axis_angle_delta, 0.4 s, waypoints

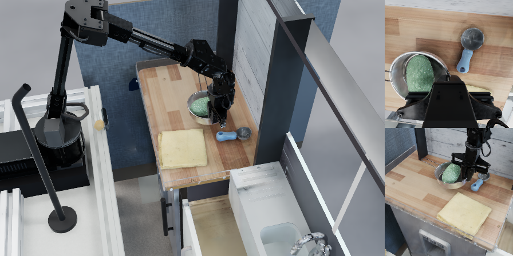R 340 -23 55, -1 9 -100, 7 -99 -9, 7. Camera 121 -704 814, 16 65 -75, 97 -24 0

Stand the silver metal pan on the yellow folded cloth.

position: -5.8 -5.9 1.0; rotation: -0.30 -0.89 0.33 1.1; gripper: 0.0
